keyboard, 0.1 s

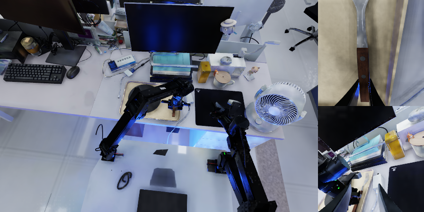R 301 765 421, -31 17 94, 83 53 18, 39. L 111 937 472, -3 100 -2, 99 2 -12, 14. Camera 959, 2 88 47, 100 -2 0

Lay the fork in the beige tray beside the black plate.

L> f1 x14
